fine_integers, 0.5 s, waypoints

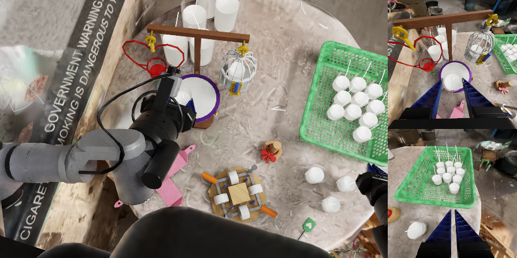R 427 -401 107, 77 4 -64, 6 -100 0, 11. L 431 123 221, 81 -7 -58, -8 -100 0, 50. Camera 138 7 914, 30 9 -95, 27 -96 0
42684,-40132,10719,-28254,-792,-13190,1084,43110,12317,22131,27528,-1165,14250,4969

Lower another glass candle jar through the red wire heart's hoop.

42685,-40119,10718,-28251,-795,-13194,1052,46068,20098,22233,28313,1569,14691,3850
